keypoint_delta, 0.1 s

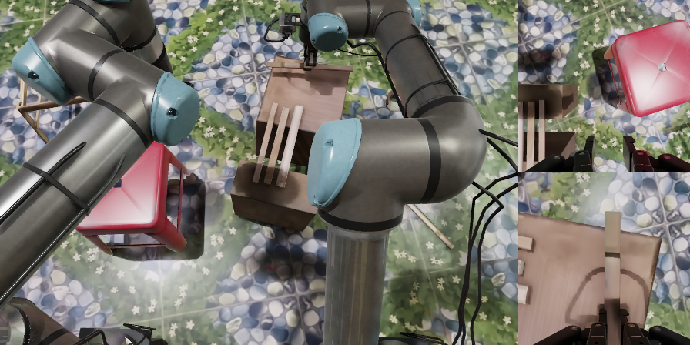R 129 854 656, 0 100 -1, 7 1 100, 14. L -193 633 385, -1 100 0, -97 -1 24, 34. Camera 1156, -1 93 36, 100 1 0

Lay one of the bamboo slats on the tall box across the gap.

R493496460506500517493500488 L500500500
